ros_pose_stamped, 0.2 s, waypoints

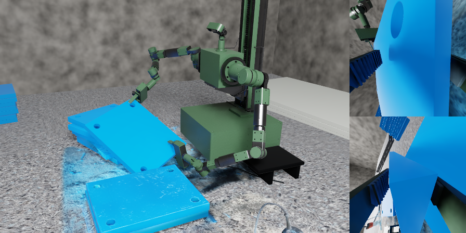R 537 -263 322, 79 39 -47, -15 -63 -77, 52. L 358 75 106, 19 -98 -7, -21 3 -98, 86. Camera 938 1742 965, -32 -88 -34, -94 34 0
right_pose: {position: {x: 0.5372, y: -0.2630, z: 0.3224}, orientation: {x: -0.821, y: 0.251, z: -0.373, w: 0.352}}
right_gripper: {position: 0.0521}
left_pose: {position: {x: 0.3585, y: 0.0753, z: 0.1062}, orientation: {x: 0.144, y: -0.719, z: 0.680, w: 0.001}}
left_gripper: {position: 0.0860}

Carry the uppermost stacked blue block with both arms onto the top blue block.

right_pose: {position: {x: 0.5393, y: -0.2643, z: 0.3225}, orientation: {x: -0.822, y: 0.247, z: -0.372, w: 0.354}}
right_gripper: {position: 0.0114}
left_pose: {position: {x: 0.3553, y: 0.0710, z: 0.1124}, orientation: {x: 0.148, y: -0.713, z: 0.685, w: 0.009}}
